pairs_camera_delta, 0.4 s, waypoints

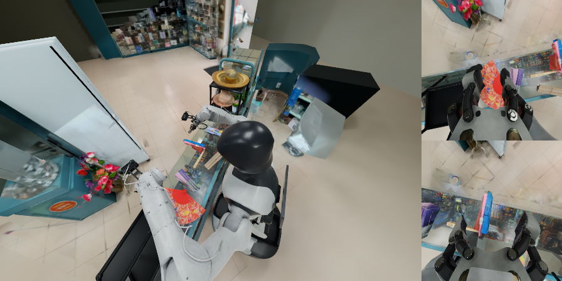R -173 -109 1114, -59 40 70, 20 -77 61, 113. L -367 208 734, -50 16 85, 58 -67 47, 36. Camera 1041, -1 -60 -80

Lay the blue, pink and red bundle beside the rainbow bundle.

R: position x=-13 y=+59 z=+41 rotation rx=-3.3 ry=+16.8 rz=-6.3 grip=-1 | L: position x=+98 y=-15 z=+136 rotation rx=-2.6 ry=+11.7 rz=-10.3 grip=+1
